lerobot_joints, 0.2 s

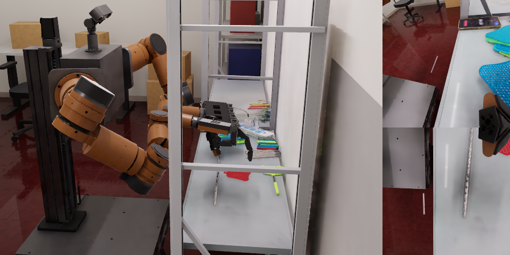R joints 147 -95 13 78 -29 -106 -102, 487 -157 144, 0 0 -100, -76 65 0, 112, tips -95 -59 161, -150 -177 145, -125 -198 142, -37 -90 43, -19 -109 35. L joints -123 -104 -38 65 -120 99 -55, 455 229 71, -18 35 -92, 61 77 18, 82, tips -91 65 156, -133 160 148, -99 170 151, -37 90 43, -18 109 34. Camera 508 -1777 851, -9 93 -34, 100 10 0
{"right_j1.pos": 147.3, "right_j2.pos": -95.2, "right_j3.pos": 13.0, "right_j4.pos": 78.3, "right_j5.pos": -28.9, "right_j6.pos": -106.3, "right_j7.pos": -102.0, "right_grip.pos": 75, "right_thumb_x.pos": -94.6, "right_thumb_y.pos": -58.5, "right_thumb_z.pos": 160.6, "right_index_x.pos": -150.0, "right_index_y.pos": -177.4, "right_index_z.pos": 144.5, "right_middle_x.pos": -125.3, "right_middle_y.pos": -198.2, "right_middle_z.pos": 142.3, "right_ring_x.pos": -36.8, "right_ring_y.pos": -89.9, "right_ring_z.pos": 43.0, "right_little_x.pos": -19.0, "right_little_y.pos": -109.2, "right_little_z.pos": 34.7, "left_j1.pos": -122.9, "left_j2.pos": -103.8, "left_j3.pos": -38.2, "left_j4.pos": 65.5, "left_j5.pos": -120.1, "left_j6.pos": 99.3, "left_j7.pos": -54.8, "left_grip.pos": 54, "left_thumb_x.pos": -90.8, "left_thumb_y.pos": 64.5, "left_thumb_z.pos": 156.2, "left_index_x.pos": -133.2, "left_index_y.pos": 159.7, "left_index_z.pos": 147.7, "left_middle_x.pos": -99.5, "left_middle_y.pos": 170.0, "left_middle_z.pos": 151.3, "left_ring_x.pos": -36.7, "left_ring_y.pos": 90.3, "left_ring_z.pos": 42.7, "left_little_x.pos": -18.5, "left_little_y.pos": 109.2, "left_little_z.pos": 34.3}

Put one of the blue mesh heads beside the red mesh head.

{"right_j1.pos": 147.3, "right_j2.pos": -95.2, "right_j3.pos": 13.0, "right_j4.pos": 78.3, "right_j5.pos": -28.9, "right_j6.pos": -106.3, "right_j7.pos": -102.0, "right_grip.pos": 74, "right_thumb_x.pos": -94.6, "right_thumb_y.pos": -58.5, "right_thumb_z.pos": 160.6, "right_index_x.pos": -150.8, "right_index_y.pos": -178.1, "right_index_z.pos": 144.1, "right_middle_x.pos": -125.6, "right_middle_y.pos": -198.6, "right_middle_z.pos": 142.1, "right_ring_x.pos": -37.1, "right_ring_y.pos": -90.3, "right_ring_z.pos": 42.8, "right_little_x.pos": -19.0, "right_little_y.pos": -109.3, "right_little_z.pos": 35.0, "left_j1.pos": -124.0, "left_j2.pos": -101.9, "left_j3.pos": -33.7, "left_j4.pos": 67.4, "left_j5.pos": -123.3, "left_j6.pos": 92.0, "left_j7.pos": -51.1, "left_grip.pos": 53, "left_thumb_x.pos": -90.3, "left_thumb_y.pos": 64.4, "left_thumb_z.pos": 156.2, "left_index_x.pos": -133.3, "left_index_y.pos": 159.6, "left_index_z.pos": 147.4, "left_middle_x.pos": -99.4, "left_middle_y.pos": 169.9, "left_middle_z.pos": 151.3, "left_ring_x.pos": -36.6, "left_ring_y.pos": 90.3, "left_ring_z.pos": 43.1, "left_little_x.pos": -18.3, "left_little_y.pos": 109.1, "left_little_z.pos": 34.9}
